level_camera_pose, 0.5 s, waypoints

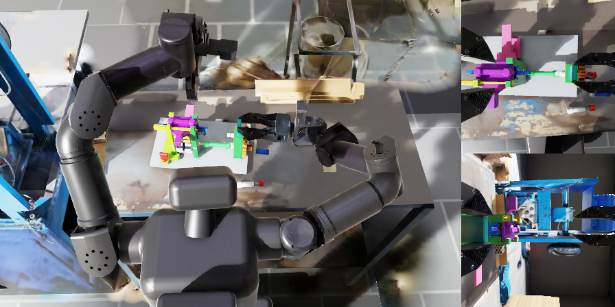R 33 1080 771, -100 0 9, 9 0 100, 36. L -112 928 778, -1 100 -1, -9 -1 -100, 33. Camera 1276, 0 85 52, 100 0 0
R508770443400500509509500600036 L472732444499600499491499400033

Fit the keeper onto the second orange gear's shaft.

R508774443400500509509500600021 L472732444499600499491499400034
